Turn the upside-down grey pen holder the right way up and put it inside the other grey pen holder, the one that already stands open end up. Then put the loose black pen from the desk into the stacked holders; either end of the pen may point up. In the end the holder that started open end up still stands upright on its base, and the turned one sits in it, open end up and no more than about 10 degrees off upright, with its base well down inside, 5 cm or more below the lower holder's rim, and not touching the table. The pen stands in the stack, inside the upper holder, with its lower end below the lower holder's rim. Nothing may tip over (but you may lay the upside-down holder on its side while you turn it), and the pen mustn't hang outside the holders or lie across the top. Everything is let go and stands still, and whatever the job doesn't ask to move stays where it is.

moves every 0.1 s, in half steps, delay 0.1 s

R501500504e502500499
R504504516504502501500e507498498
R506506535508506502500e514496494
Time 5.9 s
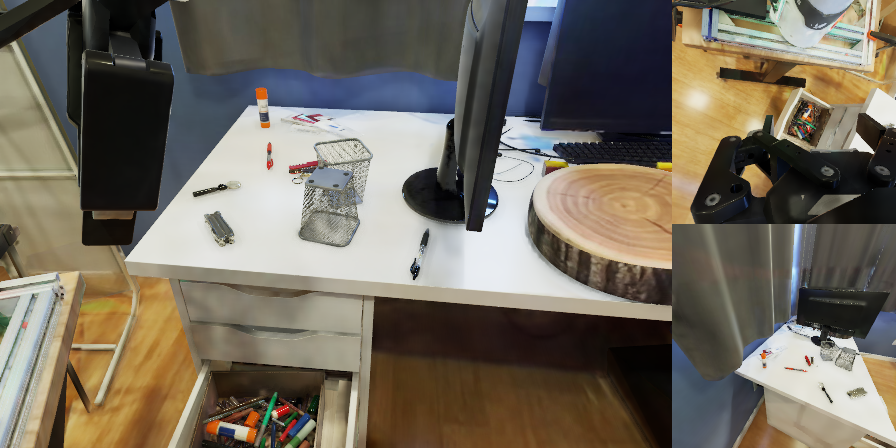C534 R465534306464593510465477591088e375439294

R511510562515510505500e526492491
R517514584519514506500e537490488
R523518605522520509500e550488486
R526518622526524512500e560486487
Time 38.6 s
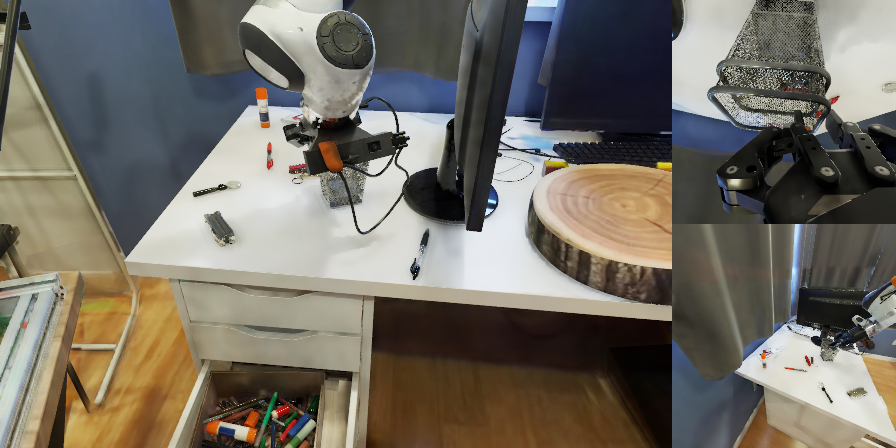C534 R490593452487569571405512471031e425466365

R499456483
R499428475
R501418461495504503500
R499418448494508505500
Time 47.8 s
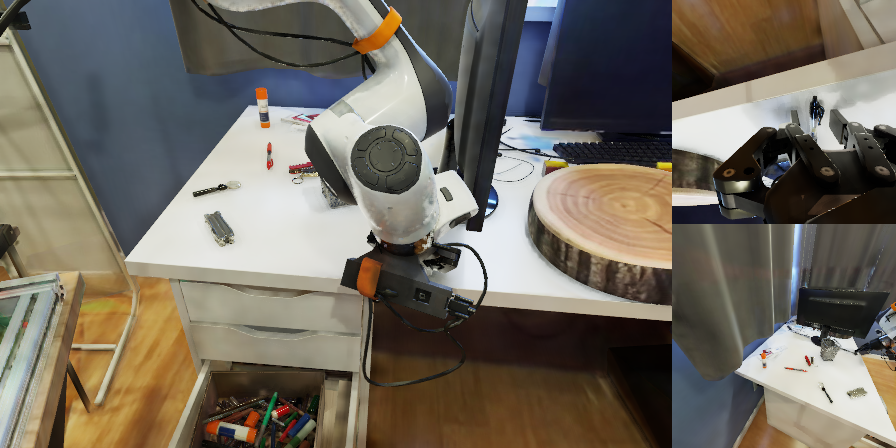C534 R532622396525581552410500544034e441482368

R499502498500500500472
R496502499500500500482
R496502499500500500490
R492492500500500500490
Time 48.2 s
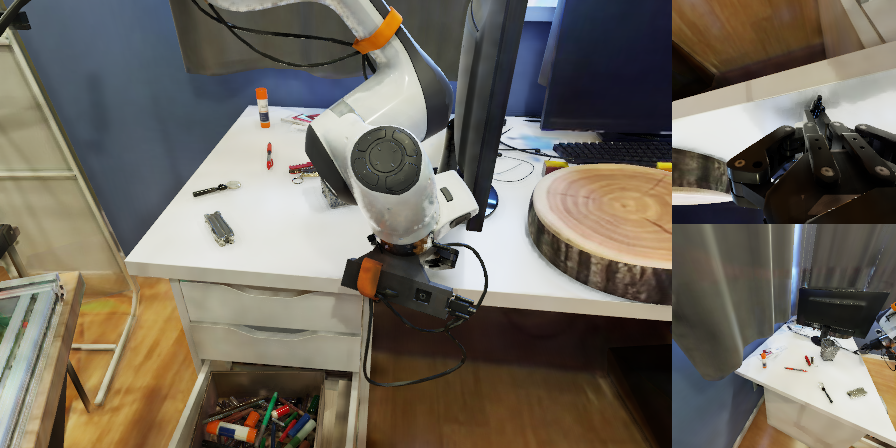C534 R533622396526581553410500544010e440482368

R487480500500500500490
R472452502
R459426505
R443394508
R432372511
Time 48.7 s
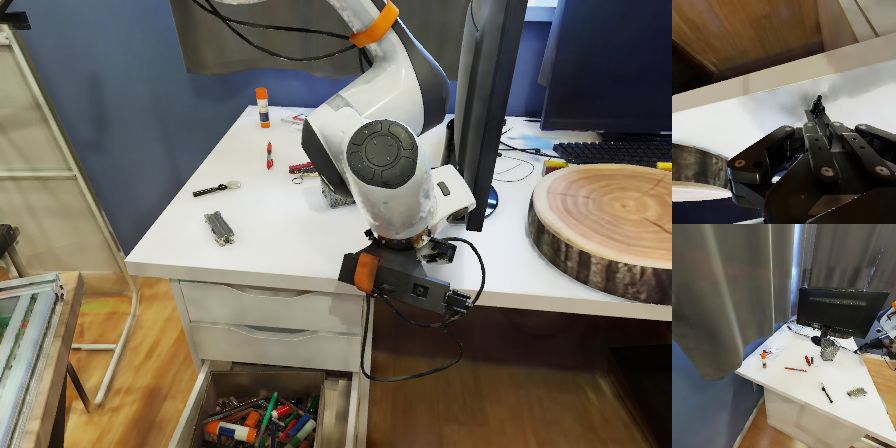C534 R531619397526580553410500543010e438479367

R424352517492492498490
R417344521487486496490
R417340528481478494490
R418342532476472491490
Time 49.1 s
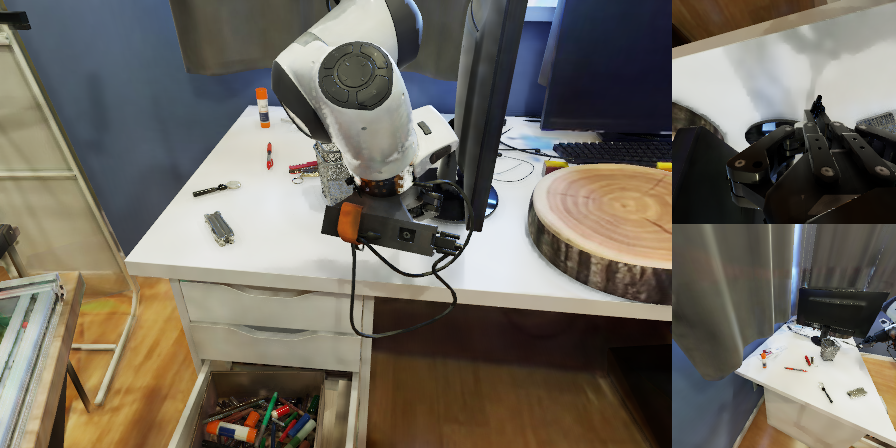C534 R524601402525581552407506537010e429465362

R430364532474470488490
R442388529475468486490
R458418523475468484490
R469438520473468484490
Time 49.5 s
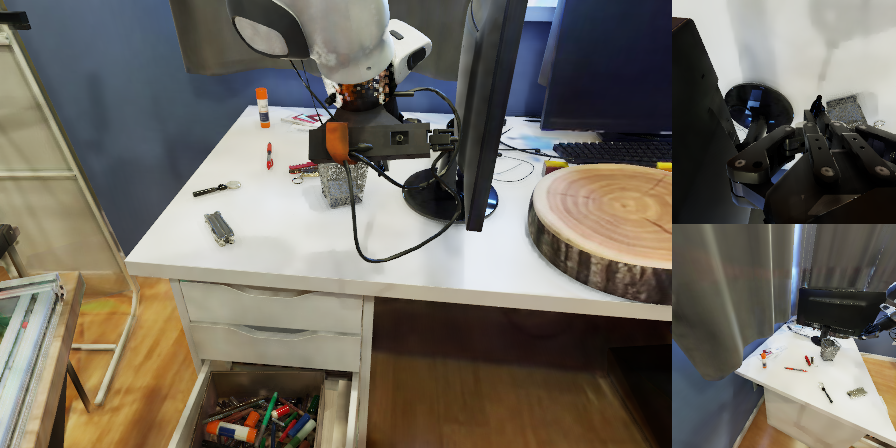C534 R517583409523585547403515520010e419454355

R480448519472468483490
R482452524472466481490
R485452529472466481490
R490450535473466479490
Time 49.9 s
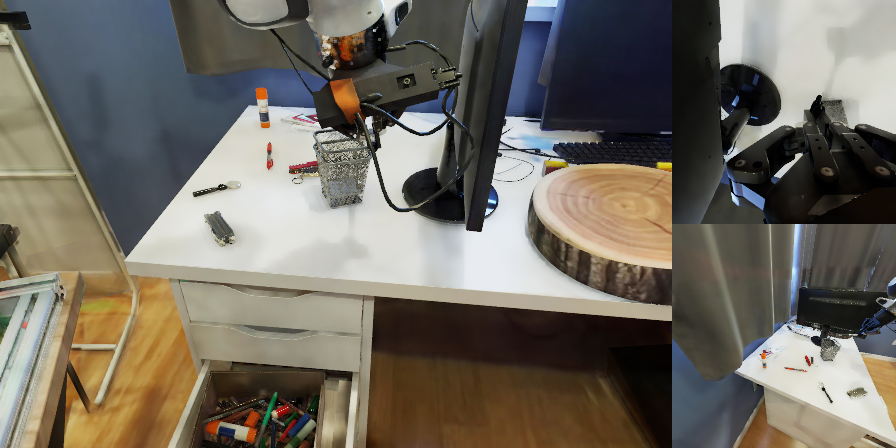C534 R513576414521590538403525493010e414451353

R493448539475468480490
R496450543475468478490
R498454543475466480490
R498458543475466480490
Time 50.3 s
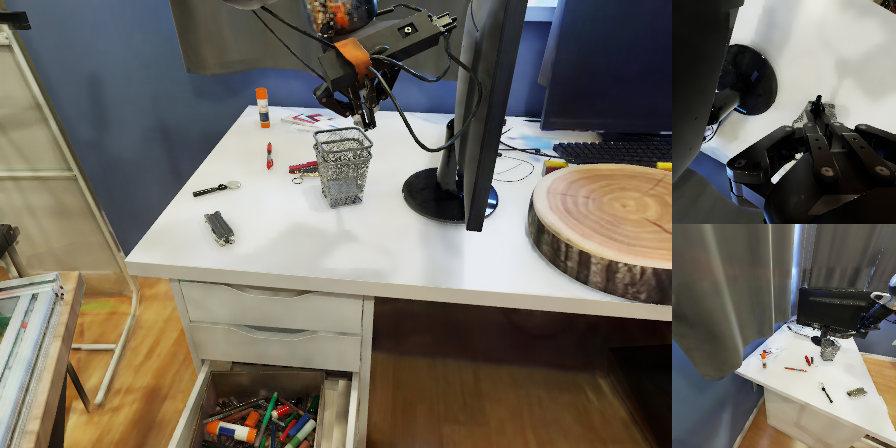C534 R511570419523592531411532469010e410450353

R500464544473466479490
R502468544471466479490
R503470545471466479490
R503472545471464477490
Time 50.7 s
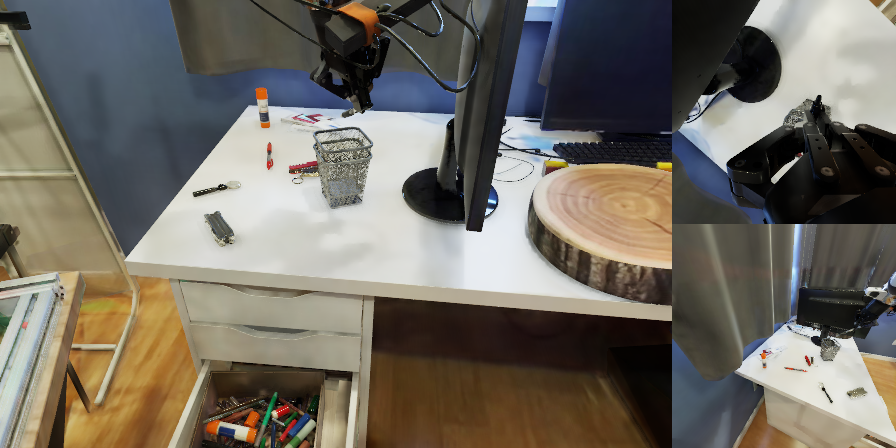C534 R509565425526594524422535448010e406451354

R505472545469464476490
R505472545469462476490
R505472547469460476490
R505474547470460474490
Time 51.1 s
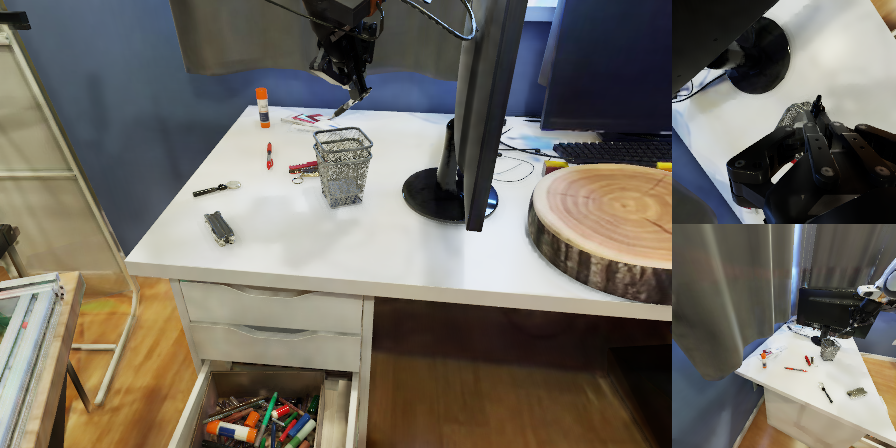C534 R508563431530594517438533429010e402453358

R505474547470460474490
R503476547470460474490
R503476547469460476490
R502476549469460476490
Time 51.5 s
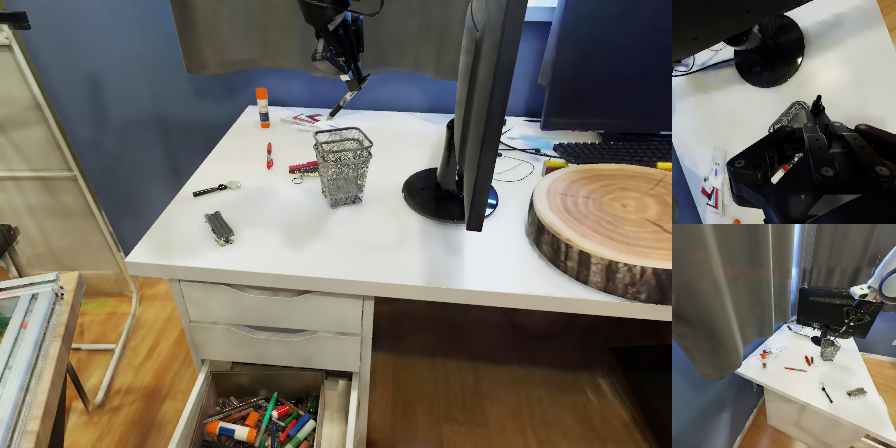C534 R507561437537592512458528414010e399457361

R504476549472460475490
R502476551472460475490
R502478549472462475490
R501480546475466478490
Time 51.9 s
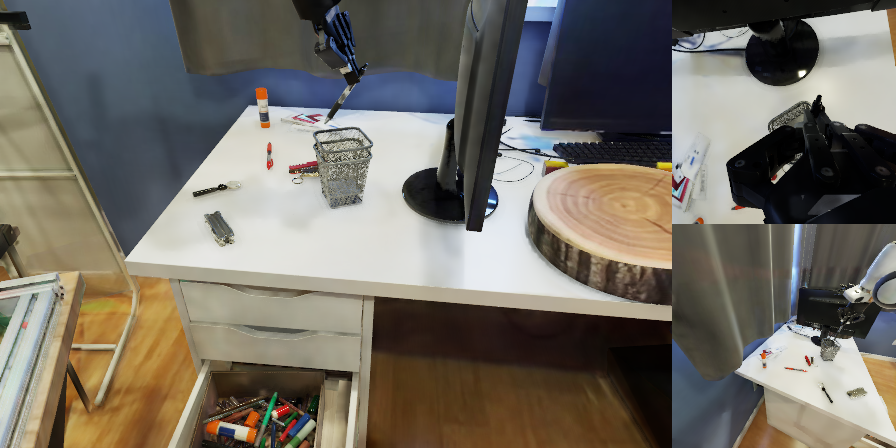C534 R507560442542590509477520405010e397460364

R501482540478472481490
R502482536482476482490
R501482534484476483490
R501480534484476483490
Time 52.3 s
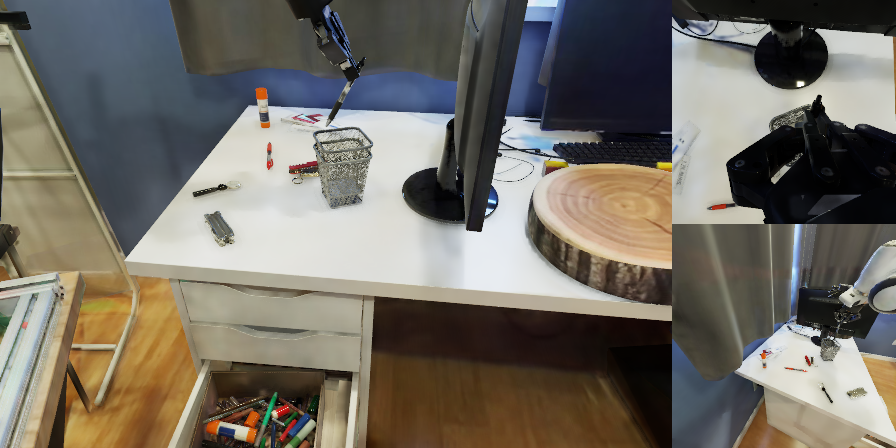C534 R507560446548587506494510401010e395463367

R499480531487480486490
R499480531489482486490
R500480529491484487490
R499482525493488488490
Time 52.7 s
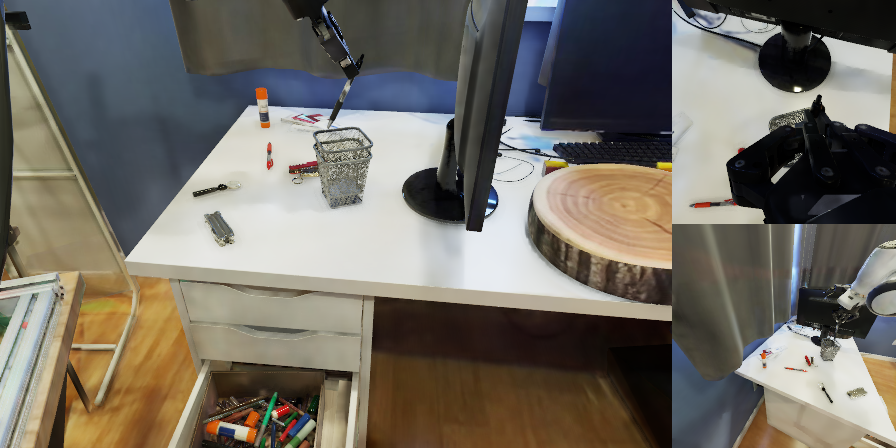C534 R506560449552585505506502400010e394464368

R500482523497492491490
R500482521498496491490
R501482519500498492490
R501480519502498492490
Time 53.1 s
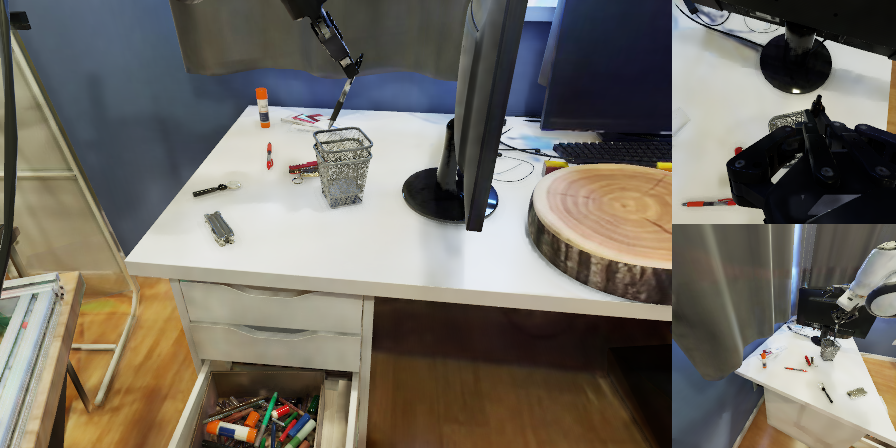C534 R506560449553585504509499400010e394465369

R501480517502498492490
R500482515502500494490
R501488511
R501494504
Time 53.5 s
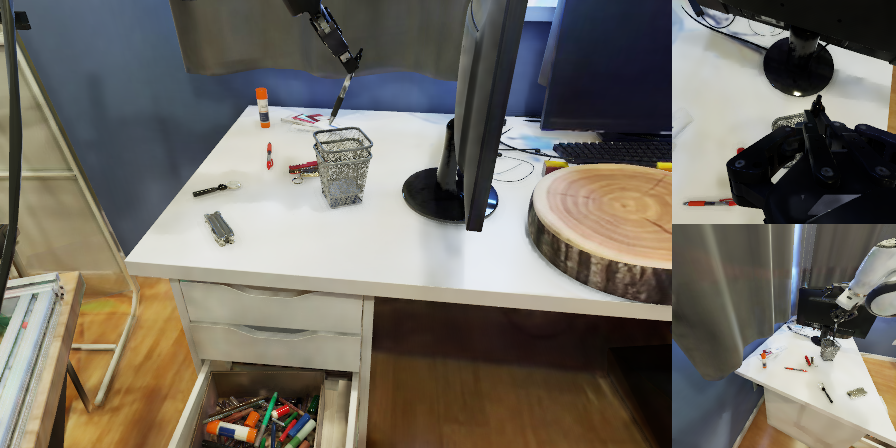C534 R506558451554584505511499401010e393465369

hold
hold
hold
hold
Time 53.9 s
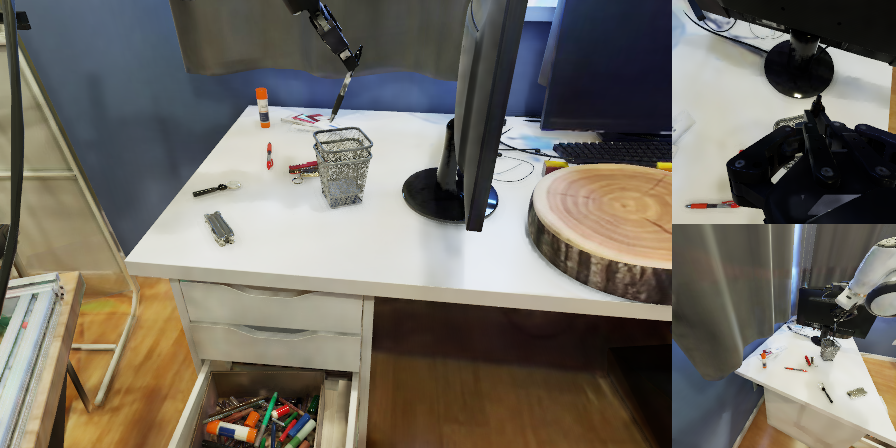C534 R506557452555583505510499401010e393465369

hold
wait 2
R500520500
R500542500
R500568500
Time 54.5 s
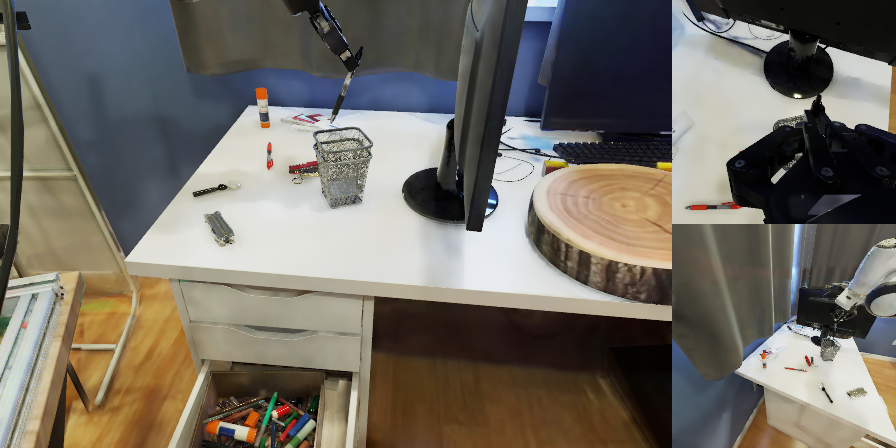C534 R507558452556583505510499400010e393466369

R500588500
R501598498
R503598497
R502590499
